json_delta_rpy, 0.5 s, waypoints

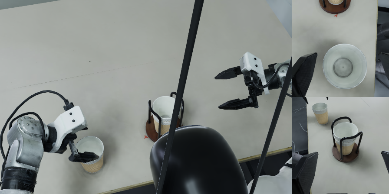R 318 -186 181, 24 88 -42, 96 -27 0, 81. L 294 145 121, 11 -70 -70, -99 -16 1, 81. Camera -148 120 879, 57 -15 -81, -25 -97 0

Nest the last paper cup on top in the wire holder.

{"right": {"position": {"x": 0.0, "y": 0.1, "z": 0.0}, "rotation": {"roll": 0.0, "pitch": 0.0, "yaw": 0.1}, "grip": 1.00}, "left": {"position": {"x": 2.0, "y": 1.2, "z": -36.1}, "rotation": {"roll": 0.2, "pitch": -0.1, "yaw": 0.3}, "grip": 1.00}}
